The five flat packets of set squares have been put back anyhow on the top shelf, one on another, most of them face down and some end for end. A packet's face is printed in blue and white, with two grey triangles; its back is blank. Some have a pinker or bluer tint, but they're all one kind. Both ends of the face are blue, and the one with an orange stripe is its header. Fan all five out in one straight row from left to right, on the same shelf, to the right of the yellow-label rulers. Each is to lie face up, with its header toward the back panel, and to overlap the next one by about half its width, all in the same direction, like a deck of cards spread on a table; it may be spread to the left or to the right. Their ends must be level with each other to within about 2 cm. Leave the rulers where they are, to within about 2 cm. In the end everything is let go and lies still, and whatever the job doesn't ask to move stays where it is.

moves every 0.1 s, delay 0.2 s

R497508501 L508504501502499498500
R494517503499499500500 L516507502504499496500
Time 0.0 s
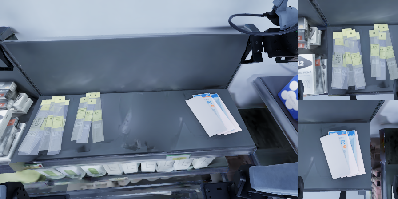C552 R577572342495589546600502507098 L402573329499588547600497507098

R487538506496497499500 L535514504510497488500
R480551509496496498500 L549514508517495482500
R477562512494494497500 L558514511522493474500
R478565516494494496500 L560509517525493467500
R480565519494492495500 L558505522524494462500
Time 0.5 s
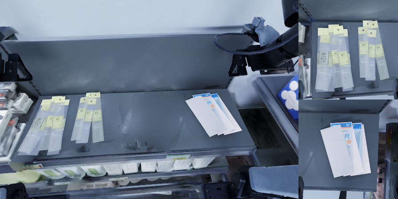C552 R572587342493593537599502513098 L414583328508586550599487507098

R481569520491491494500 L558502525522496458500
R483570518489489493500 L559498524519500456500
R484570516489487492500 L560495522517504454500
R489561512492488492500 L560491520514508454500
R492553509494489493500 L561489518511512453500
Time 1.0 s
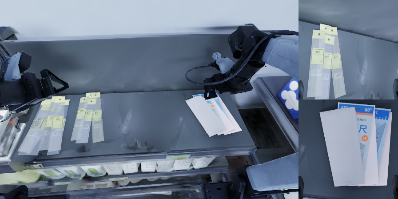C552 R563617346495598519597500526098 L435595330537567565584446508098

R497535507498493495500 L561487516508516455500
R499524506500496497500 L562488514506519456500
R500512503501498498500 L563488511503522459500
R500507501 L564486509502525460500
R500504499 L565484507502526464500
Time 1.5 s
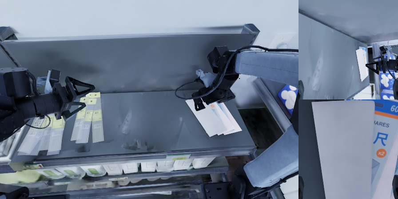C552 R561635348500599512594496535098 L456606335571539558546411503098

R499504497 L564484505502527467500
R500504495497498499500 L559482501503525473500
R500504494497498499500 L552478502505522477500
R500504494497498499500 L538471503509516482500
R500503495 L526473502509511487500
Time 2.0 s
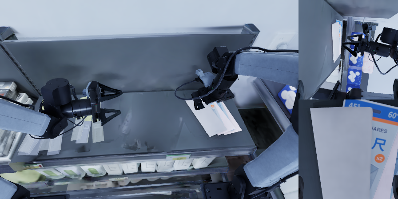C552 R561635350500599515593495535098 L480616338594516531513401512098

R500502497 L513478499507507491500
R500501497 L507482499506504494500
R500500498 L504487499505503496500
R500500498 L504490499505503497500
L504491499504503498500
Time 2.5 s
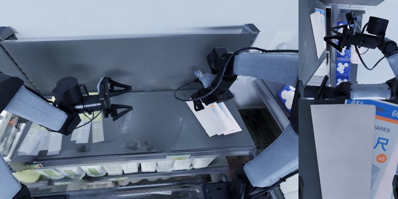C552 R561636349500599513593495537098 L488612339597503523502400507098

L504492499504503498500
L503493500503502499500
L502496500
hold
hold
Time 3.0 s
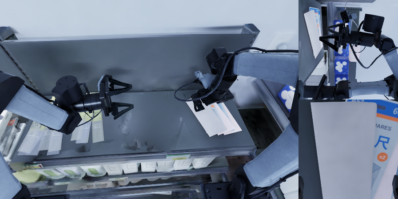C552 R561636349500599513593495537098 L488609339598501521500400504098

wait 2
R501506499497501500500
R502513497495501499500
R503518495493501499500
R503518495493501499500
R503514496494501499500
R503512497495501499500
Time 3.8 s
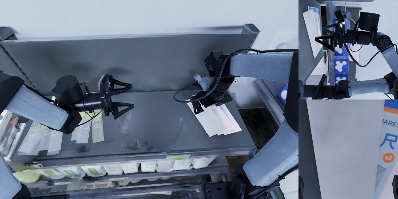C552 R561640347501600507593496537098 L489609339598501520500400504098

R502509498496501499500
R502508498497501500500
R502507499497501500500
R502506499
R502506498497501500500
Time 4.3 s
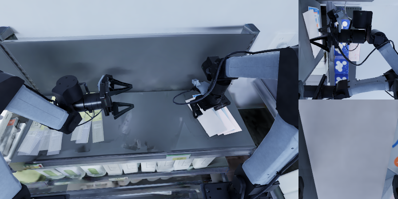C552 R561645345502600500593498537098 L489609339598501520500400504098

R502506499
R501505499
R501505499
R501505499
R502505499
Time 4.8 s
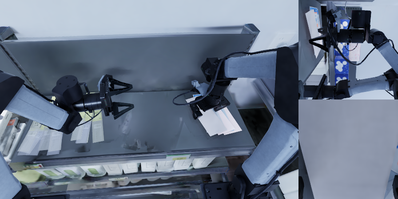C552 R562646345503600499593498537098 L489609339598501520500400504098

R502505499
R501505499
R501505499
R500504499
R500505499498500499500
R500505499
R501505499499500499477
R502505499499501499477
R499504498498501501487
R497504497498500502495
R497504497498500502495
R497504497498500502495
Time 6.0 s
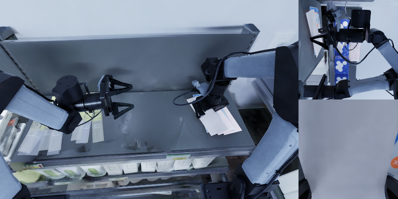C552 R563646346506600500593494537080 L489609339598501520500400504098

R497495497498500502505
R497486497
R493465497503495507500
R490445498508489512500
R483434501519479519500
R477432505527471525500
R471445503532464526500
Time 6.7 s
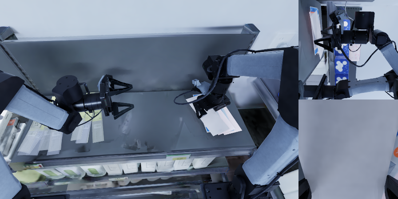C552 R562640344501600501590499543080 L489609339598501520500400504098

R466459500533460526500
R459466502536457524500
R456464507540456524500
R453462510544456523500
R451460510547457522500
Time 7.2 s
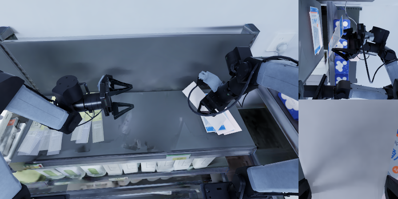C552 R553625341467591525566503575080 L489609339598501520500400504098

R450461509550458521500
R448460508552458520500
R447460507554459519500
R444458506556459519500
R443460504557460518500
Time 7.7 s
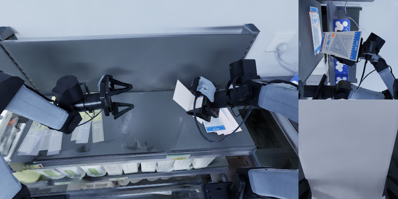C552 R538621341433565536526476593080 L489609339598501520500400504098

R444462502557462518500
R444463500559464518500
R445462498560465518500
R446462497561467518500
R447462495561468518500
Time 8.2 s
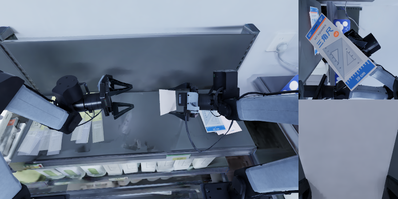C552 R517619341409532524496432574080 L489609339598501520500400504098

R454463495557473517500
R461462497553476517500
R473464498543483514500
R482470497533487512500
R491475496523492508500
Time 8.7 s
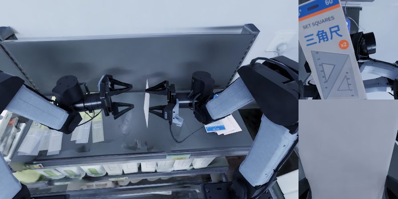C552 R498616340400509502492404527080 L489609339598501520500400504098

R495480496516494506500
R497482497511496504500
R497484498509497504500
R497485499508497504500
R497485499508497503500
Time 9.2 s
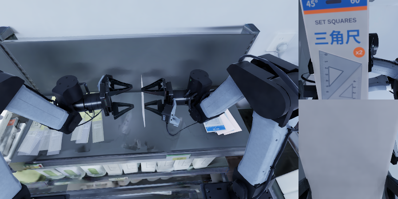C552 R495613339400503496496400509080 L489609339598501520500400504098

R498488499506498503500
R499492499503499502500
R500494499
R500497500
hold
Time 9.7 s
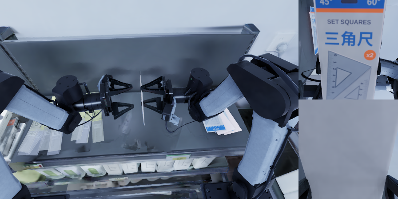C552 R495610339400501494499400502080 L489609339598501520500400504098

hold
hold
L506499493503502500500
L513499487505505500500
L519499480505507500500
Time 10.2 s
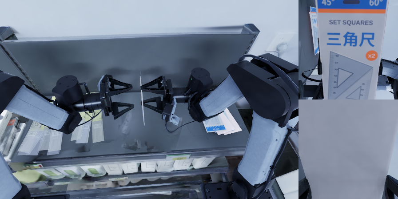C552 R495610339400500493500400502080 L489609339598501520500400504098

L522499477504509500500
L519499479503508500500
L516499481503507500500
L510499488502504499500
L506499492502503499500
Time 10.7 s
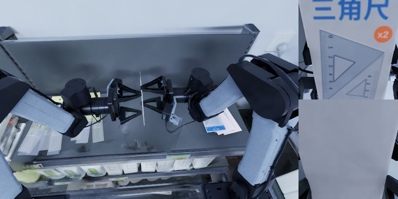C552 R495610339400500493500400502080 L497609331599501510501400501098

L503499496
L501500498
hold
hold
L500500499501500500477
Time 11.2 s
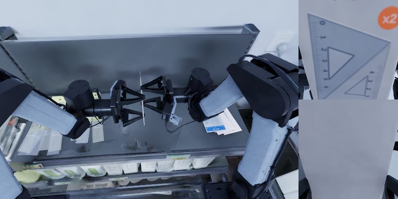C552 R495610339400500493500400502080 L499609328600500507500400500098

L500500499501500500477
L500500499501500500487
L500501499500500500495
L500501499500500500495
L500501499500500500495
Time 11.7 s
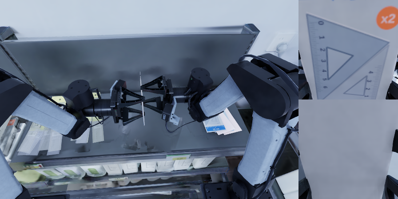C552 R495610339400500493500400502080 L499609328600500507500400500081

L500501499500500500505
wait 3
R500500500500500500518
R500500500500500500518
R501500500500500500512
L499502501
R510502500 L499502501
R519502502 L499502502
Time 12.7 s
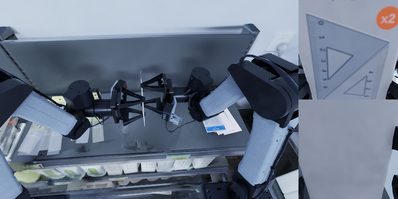C552 R495609339400500493500400502097 L499608328600500506500400499081

R535502504487507497500 L499502501
R548503506474514494500 L499502501
R551505505459521492500 L495504499498498503500
R547509506450525491500 L490505498496495506500
R543519506442530491500 L482509495491490515500
R543528509437534490500 L476509495489485522500
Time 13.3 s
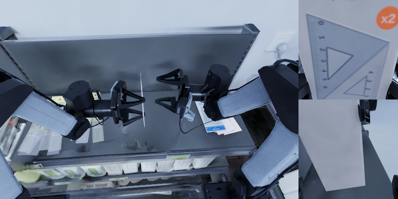C552 R509605342400504508498402519097 L499610327600501507501400500081

R544536508434537491500 L473515497487483532500
R545541508433539491500 L472530497484483540500
R546539509435541492500 L472545496481486549500
R547536508437542492500 L470550494481489555500
R549536506440545492500 L469550488483495561500
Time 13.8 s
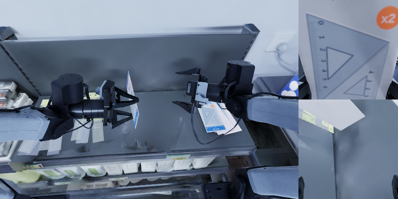C552 R525606346412528539510432573097 L492609326594527522526404510081

R550537503442546492500 L465548483485499564500
R551539500445548491500 L461552481486506566500
R552538499447550490500 L456557478485510568500
R553542499449551488500 L454558478485514566500
R554543497450552486500 L455552479487517562500
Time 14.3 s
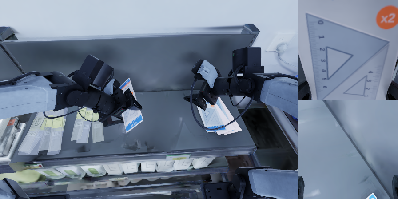C552 R541612352441564549550482584097 L488621327556581518578441521081

R554545495454552483500 L460542482490513545500
R553546494457551481500 L465532485493508529500
R546546491464545481500 L472521489496503517500
R539544489470539482500 L480517492498501511500
R528536488479526487500 L484518493497500508500
